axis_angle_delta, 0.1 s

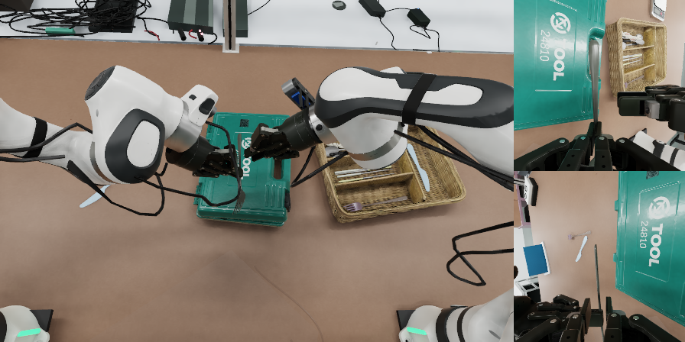R 367 -26 262, -2 71 -70, 2 -70 -71, 23. L 330 8 240, 1 -70 -71, 3 -71 70, 5. Camera -2 2 903, 45 -5 -89, 0 -100 6

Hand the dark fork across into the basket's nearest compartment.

right position: 0.3 1.8 -1.7; rotation: -0.06 -0.84 -0.54 0.3; gripper: 2.3
left position: 0.0 0.0 0.0; rotation: -0.97 0.08 0.24 0.1; gripper: 0.0
